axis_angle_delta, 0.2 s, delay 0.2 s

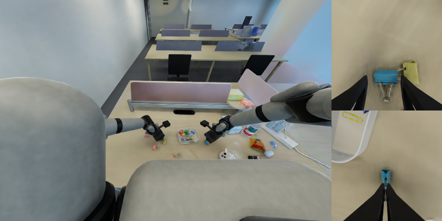R 411 -239 51, 15 8 -99, 49 -87 0, 4. L 444 96 32, 15 -30 -94, -85 -52 3, 43. Base. Camera 63 60 689, 71 0 -71, 0 -100 0

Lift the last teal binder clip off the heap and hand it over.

right position: 0.2 0.0 -0.3; rotation: 0.24 -0.90 0.37 0.3; gripper: 0.0
left position: 0.2 -0.1 -1.0; rotation: 0.43 -0.83 0.35 0.3; gripper: 4.3
base: 0.0 0.0 0.0
